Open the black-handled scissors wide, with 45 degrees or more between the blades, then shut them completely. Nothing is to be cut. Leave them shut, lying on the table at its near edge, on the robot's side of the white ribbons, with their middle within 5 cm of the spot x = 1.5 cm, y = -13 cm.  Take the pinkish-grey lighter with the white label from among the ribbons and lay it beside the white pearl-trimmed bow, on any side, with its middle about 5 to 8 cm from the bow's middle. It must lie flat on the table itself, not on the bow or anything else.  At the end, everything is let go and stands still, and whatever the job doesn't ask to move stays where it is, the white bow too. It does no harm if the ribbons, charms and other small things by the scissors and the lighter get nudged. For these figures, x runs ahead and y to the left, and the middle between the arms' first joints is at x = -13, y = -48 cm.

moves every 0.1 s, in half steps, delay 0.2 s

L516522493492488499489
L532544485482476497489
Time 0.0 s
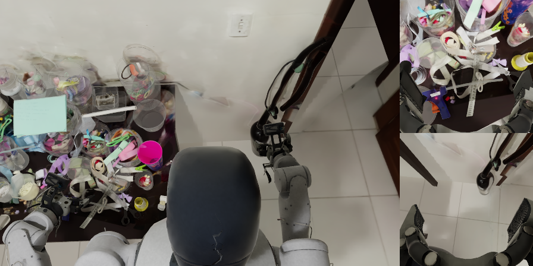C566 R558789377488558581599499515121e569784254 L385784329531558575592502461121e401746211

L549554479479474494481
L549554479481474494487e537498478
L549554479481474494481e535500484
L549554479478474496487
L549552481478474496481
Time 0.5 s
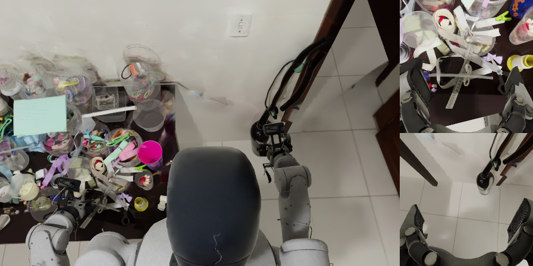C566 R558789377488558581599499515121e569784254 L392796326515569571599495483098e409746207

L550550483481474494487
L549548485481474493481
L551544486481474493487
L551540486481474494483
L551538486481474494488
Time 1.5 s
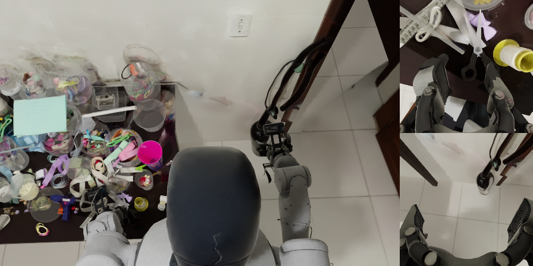C566 R558789377488558581599499515121e569784254 L413819315490591540592493539044e424758211

L527514496493488497489
L525518491488482497490
L531518493489484496494
L520508499494492498500e497512514
L516508498494494498490e495510513
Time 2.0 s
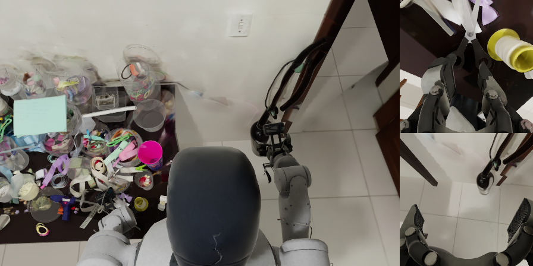C566 R558789377488558581599499515121e569784254 L421824312487596527583496555027e429763216

L512508496494492500490
L514508497494492500494
L514508497494494498500
L512506498496494499500
L510506497496494499500e538508509
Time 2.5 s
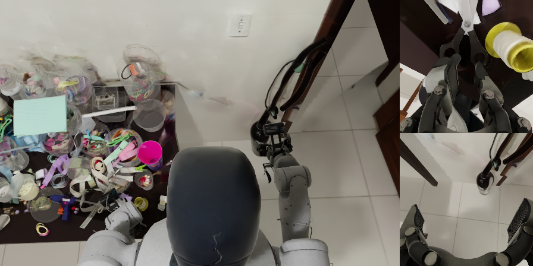C566 R558789377488558581599499515121e569784254 L424826311486597520579498561017e430766218

L512506498496496499500e546508508
L510506497496494499500
L506504500
L504502501
Le518502503
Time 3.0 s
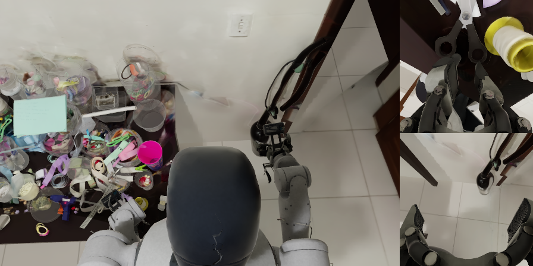C566 R558789377488558581599499515121e569784254 L426827310486598516576500565017e436767220

Le516502502
hold
hold
hold
hold
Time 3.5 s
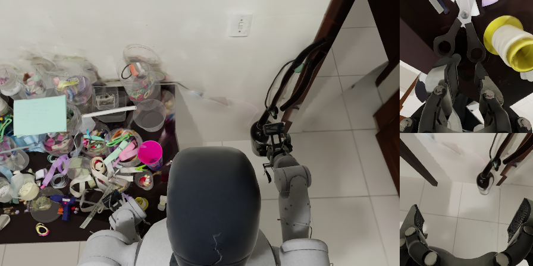C566 R558789377488558581599499515121e569784254 L427828310487598516576500565017e439768221

hold
L498516506500496500500
L495532513
L497524507
L499514502
L500516500
L501518498
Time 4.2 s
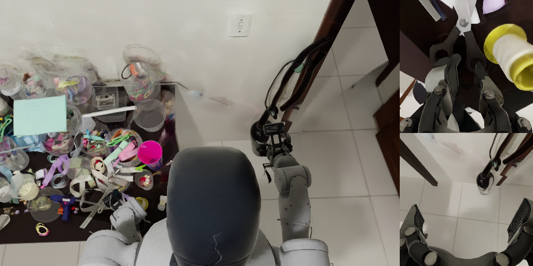C566 R558789377488558581599499515121e569784254 L426832311486598516575500566017e439769222

L501516498
L502508501498498499483
L502502501498498499483
L500500500500500500492
L501500498500500500492
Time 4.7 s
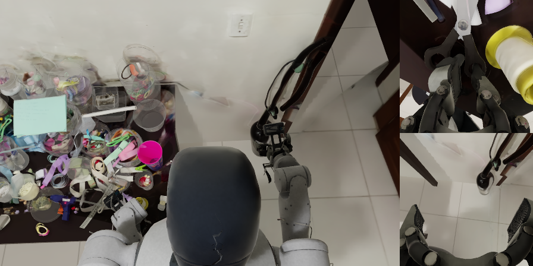C566 R558789377488558581599499515121e569784254 L426835311486598515575500567009e440769223

L501500498500500500492
L501494496
L501486496
L504476495
L507470492
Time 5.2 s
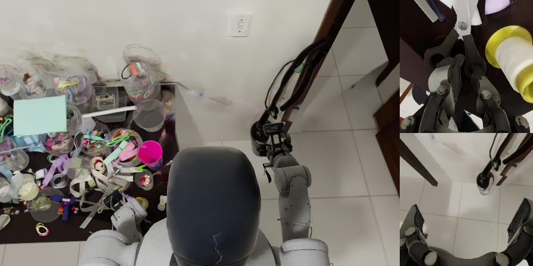C566 R558789377488558581599499515121e569784254 L426834311486598515574500567009e440769223

L504480495
L501494498
hold
hold
hold
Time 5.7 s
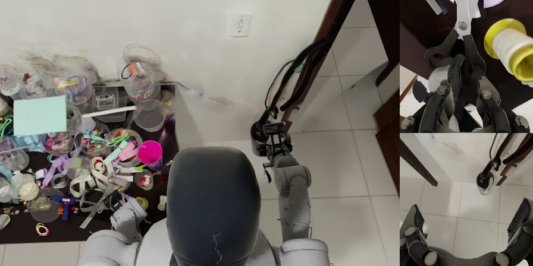C566 R558789377488558581599499515121e569784254 L426830310486598515574500567009e439768221

hold
L487500495500516500492
L475500488500532500492
L464498483499534502492
L465498484499534502492
L467500487501536503492
L469500486499536502492
L469500486499534502492
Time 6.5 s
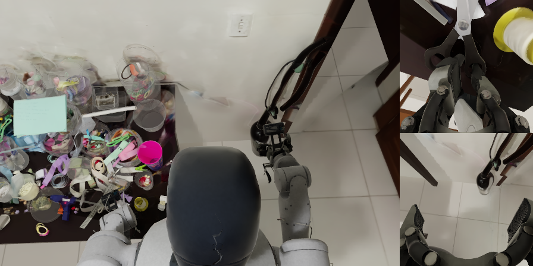C566 R558789377488558581599499515121e569784254 L422830308491598518589499546009e430765217

L468500487499534502492e432468488
L471500486499534502492e427464488
L469502486499536502492
L472502484499536502492
L469502486499536502492
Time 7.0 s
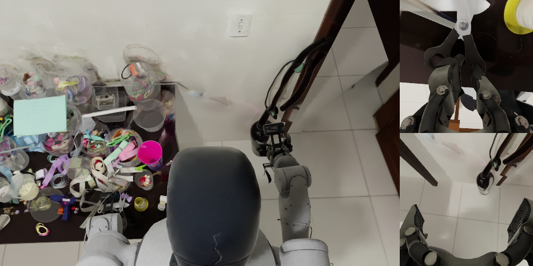C566 R558789377488558581599499515121e569784254 L415830305499598521599499510009e414757213

L471502486497536501492
L471502486499534502492e445462502
L472500489499534502492e447460503
L472502484497536501492
L472502489499536502492
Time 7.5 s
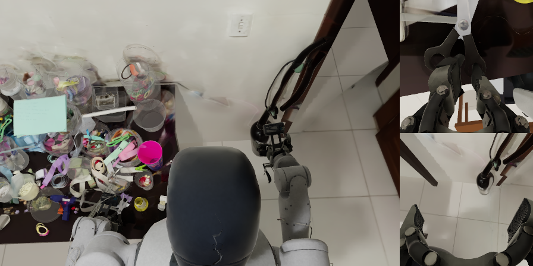C566 R558789377488558581599499515121e569784254 L409830302506598521597499477009e402749213

L471502486499534502492
L473504487499534502492
L473506487499534502492
L473510487499536502492
L470514488499536502492
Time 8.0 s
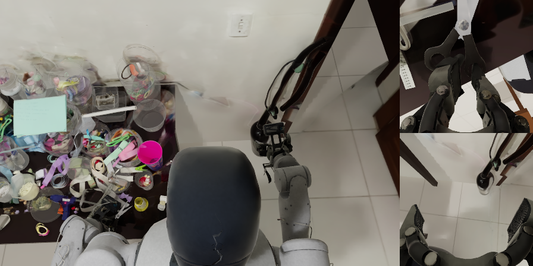C566 R558789377488558581599499515121e569784254 L404830299512598518584500446009e392741215

L474514490499532502492
L478512491499526502492
L484510491499520502492
L487506495499510502492e468470520
L491504496499510502492e464464525
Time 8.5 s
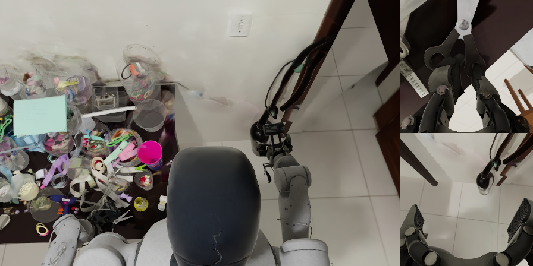C566 R558789377488558581599499515121e569784254 L399833297516598514566500425009e386736218

L491506490497514501492
L491508490497514501492
L490508494498514499492e476476523
L490508494500514500492e470468527
L488506491499510502492
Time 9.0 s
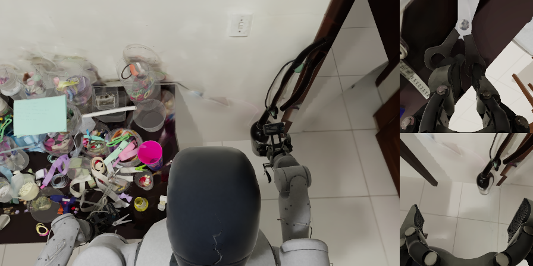C566 R558789377488558581599499515121e569784254 L397834296517598512557500418009e380731222

L497504492
hold
hold
hold
L499502504499514504514
L499502508499530504506
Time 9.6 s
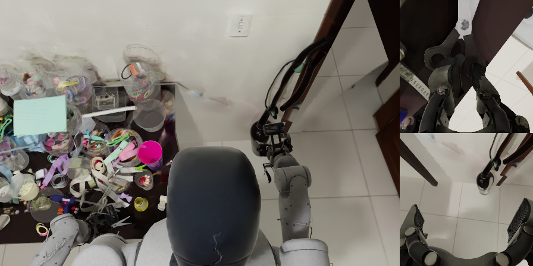C566 R558789377488558581599499515121e569784254 L396835295518598511551500414009e376726226

L503500514499536504517e463472556
L502500512498534506512e461464564
L502500505498534506522
L500502504499534504516
L501502503499522502509e482474545
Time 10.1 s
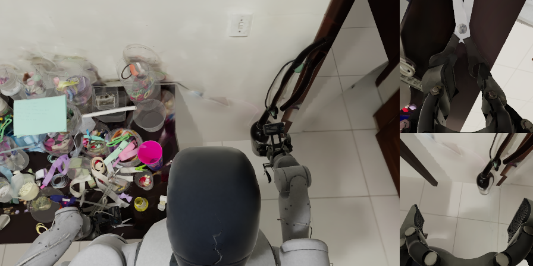C566 R558789377488558581599499515121e569784254 L396835298517598506530501405026e370722236

L500500504499520502516e482472551
L501500503497530503515
L498500506499522504509
L499502502499508502500
hold
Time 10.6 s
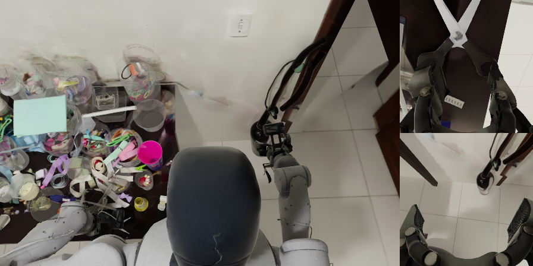C566 R558789377488558581599499515121e569784254 L396835300515599501503501400055e365716248

hold
hold
hold
L500490500511506500500
L500482500520514499500
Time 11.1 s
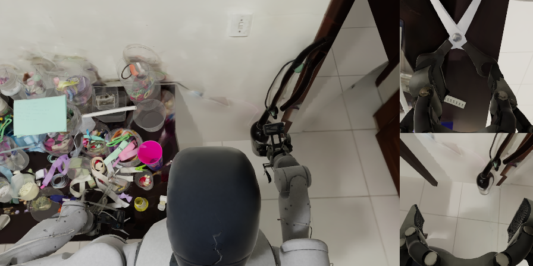C566 R558789377488558581599499515121e569784254 L396835299515599500501500400055e365716249

L504488500513508499512
L503498508506502500512
L504504512502500501512
L502506512498500499506
L501504509
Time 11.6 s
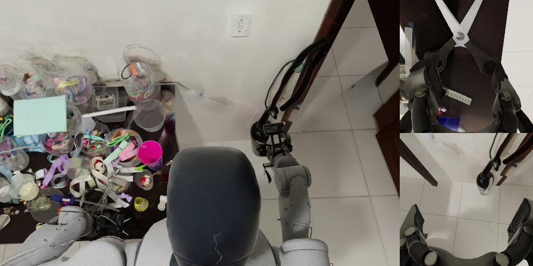C566 R558789377488558581599499515121e569784254 L396833301515598509495510401066e367716242

L500506504494500500500
L502510501491500501500
L499506502493500501500
L500502500497500501485
L497498497502500501485
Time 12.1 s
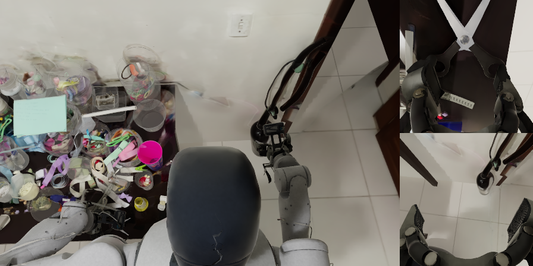C566 R558789377488558581599499515121e569784254 L397835302515599505495506400071e365716249

L499498493502500501474
L499500491503500499482
L499500491503500499473
L500502489502498501481
L502502490500500500474
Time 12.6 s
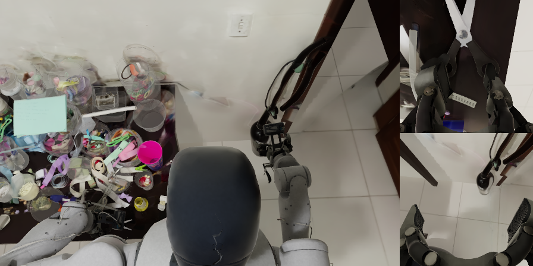C566 R558789377488558581599499515121e569784254 L397834303515599507495508400040e365716248

L502502490498500499483
L500502489498500499482
L499502493500500500488
L499502493498500499488
L500502494497500501488
